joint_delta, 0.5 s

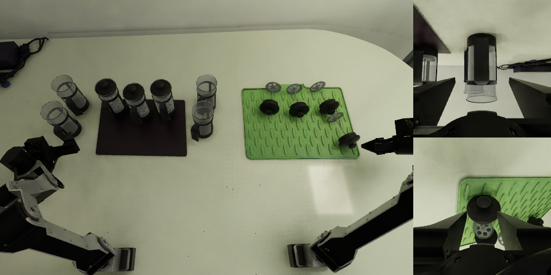R joints -50 121 89 -62 -33 -59, 317 -520 93, 36 40 -85, -20 92 35, 47. L joints 41 101 34 38 28 15, 370 500 103, 89 15 -42, -16 99 1, 87. Camera -4 6 867, 42 0 -91, -2 -100 -1

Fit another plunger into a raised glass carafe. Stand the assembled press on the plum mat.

R540525435613498549502 L440660631540447469501
